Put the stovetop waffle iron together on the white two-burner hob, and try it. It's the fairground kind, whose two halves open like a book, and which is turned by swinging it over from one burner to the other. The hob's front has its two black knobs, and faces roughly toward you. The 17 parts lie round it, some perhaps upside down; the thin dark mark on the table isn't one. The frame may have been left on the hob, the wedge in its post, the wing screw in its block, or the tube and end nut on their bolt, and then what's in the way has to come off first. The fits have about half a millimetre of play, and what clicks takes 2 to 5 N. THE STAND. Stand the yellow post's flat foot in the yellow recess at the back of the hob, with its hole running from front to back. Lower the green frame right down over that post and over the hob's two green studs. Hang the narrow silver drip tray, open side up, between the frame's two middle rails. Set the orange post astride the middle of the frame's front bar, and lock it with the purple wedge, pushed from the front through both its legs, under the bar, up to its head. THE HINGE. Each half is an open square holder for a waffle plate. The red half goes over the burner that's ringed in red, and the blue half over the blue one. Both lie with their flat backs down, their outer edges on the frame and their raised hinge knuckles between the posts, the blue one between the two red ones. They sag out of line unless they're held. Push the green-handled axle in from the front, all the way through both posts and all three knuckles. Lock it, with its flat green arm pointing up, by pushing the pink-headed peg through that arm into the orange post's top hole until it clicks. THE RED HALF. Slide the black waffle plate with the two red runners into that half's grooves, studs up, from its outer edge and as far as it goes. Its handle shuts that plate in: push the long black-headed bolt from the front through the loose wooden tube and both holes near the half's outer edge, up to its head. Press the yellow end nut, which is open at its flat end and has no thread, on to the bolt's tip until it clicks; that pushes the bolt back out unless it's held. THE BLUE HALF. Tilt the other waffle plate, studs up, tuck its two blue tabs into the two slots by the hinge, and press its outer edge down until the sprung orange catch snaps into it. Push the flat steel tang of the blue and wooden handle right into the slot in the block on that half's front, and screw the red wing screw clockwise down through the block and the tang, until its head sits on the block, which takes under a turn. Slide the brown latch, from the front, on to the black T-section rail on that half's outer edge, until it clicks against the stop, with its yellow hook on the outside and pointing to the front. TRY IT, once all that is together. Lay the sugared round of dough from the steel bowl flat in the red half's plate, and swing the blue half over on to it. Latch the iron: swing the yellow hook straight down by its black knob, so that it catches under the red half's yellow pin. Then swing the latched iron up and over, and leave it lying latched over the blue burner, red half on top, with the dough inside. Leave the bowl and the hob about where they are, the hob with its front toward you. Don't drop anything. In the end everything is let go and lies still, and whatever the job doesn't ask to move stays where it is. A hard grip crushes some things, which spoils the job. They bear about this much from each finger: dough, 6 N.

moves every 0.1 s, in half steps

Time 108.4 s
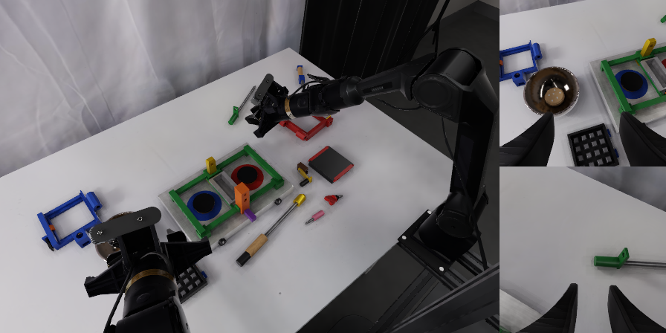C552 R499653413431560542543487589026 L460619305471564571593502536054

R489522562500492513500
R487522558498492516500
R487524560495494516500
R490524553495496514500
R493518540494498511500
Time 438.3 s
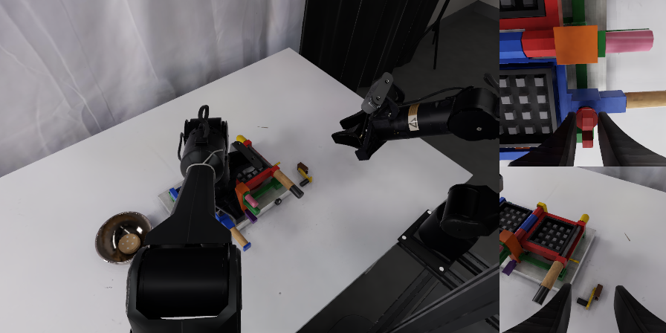C552 R544619364433561542551497586037 L484650337500600502559502419015

L500498500500500500492
L500500500502512501500
L500500500500524503500
L500500500500546503500
L500498500499562504500
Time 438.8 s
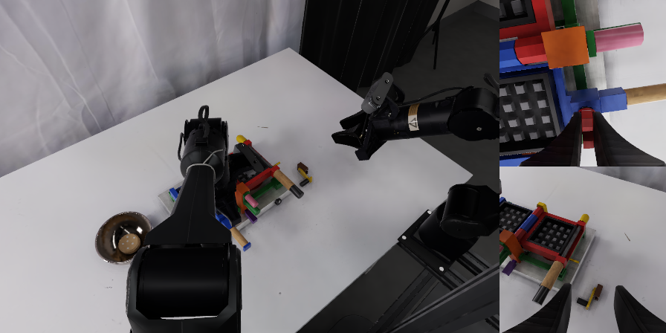C552 R544619364433561542551497586037 L484650337500600503546502411009

L500498500499582504500
L500498500501594506500
L500498500501594506500
L500498500499590504500
L500498500499576504500
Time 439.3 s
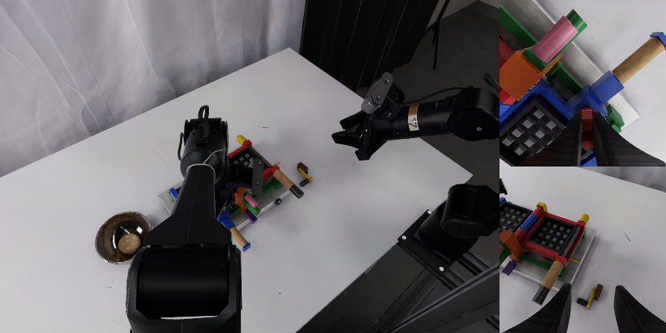C552 R544619364433561542551497586037 L483650337500600503486503401009

L498498499499566504500
L499498502500552503500
L499498502500542503500
L499498502500524503525
L500498500499512502525
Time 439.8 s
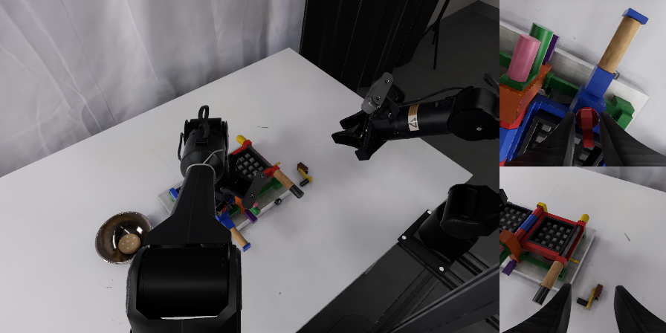C552 R544619364433561542551497586037 L483650337500600503457503410026

L500498500499504502513
hold
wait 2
L500498503500490500500
L502498501501478498500
L500500500500456497500
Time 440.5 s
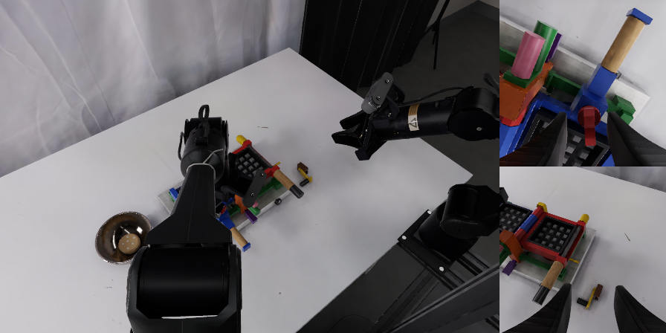C552 R544619364433561542551497586037 L483649338500600503462503408033

L500500500500438497500
L500500500499418494500
L498500499499404494500
L500500497499396494500
L500500497499392494500
